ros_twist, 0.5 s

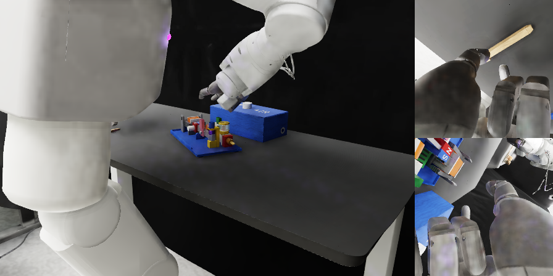R 416 6 138, -12 83 -55, -97 3 24, 46, tips -47 -71 198, -43 -127 198, -19 -80 97, 0 -82 92, 20 -87 81. L 249 319 36, -16 -3 -99, 24 -97 0, 25, tips -42 84 195, -41 116 196, -17 78 100, 1 80 93, 21 82 84. Camera -416 -699 347, 73 62 -30, 65 -76 0

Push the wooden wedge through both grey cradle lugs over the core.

right_twist: {linear: {x: 0.000, y: 0.000, z: 0.000}, angular: {x: 0.00, y: 0.00, z: 0.00}}
right_gripper: {position: 0.048}
right_thumb: {thumb_x: 0.000, thumb_y: 0.000, thumb_z: 0.000}
right_index: {index_x: 0.000, index_y: 0.000, index_z: 0.000}
right_middle: {middle_x: 0.000, middle_y: 0.000, middle_z: 0.000}
right_ring: {ring_x: 0.000, ring_y: 0.000, ring_z: 0.000}
right_little: {little_x: 0.000, little_y: 0.000, little_z: 0.000}
left_twist: {linear: {x: -0.006, y: -0.001, z: -0.047}, angular: {x: -0.01, y: 0.00, z: 0.00}}
left_gripper: {position: 0.019}
left_thumb: {thumb_x: 0.001, thumb_y: 0.003, thumb_z: -0.001}
left_index: {index_x: 0.001, index_y: -0.003, index_z: -0.001}
left_middle: {middle_x: 0.000, middle_y: 0.000, middle_z: 0.000}
left_ring: {ring_x: 0.000, ring_y: 0.000, ring_z: 0.000}
left_little: {little_x: 0.000, little_y: 0.000, little_z: 0.000}
